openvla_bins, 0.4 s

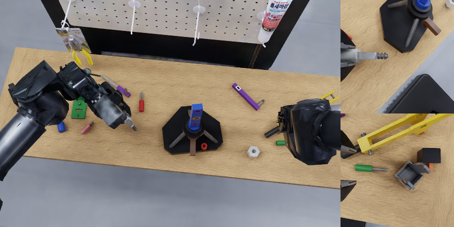R 342 64 993, 17 30 94, 11 94 -32, 42. L -136 5 986, 39 41 82, -71 71 -1, 20. Camera 1164, 0 -36 -93

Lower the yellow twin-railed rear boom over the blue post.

155 107 135 134 143 87 102 128 128 128 128 128 128 0
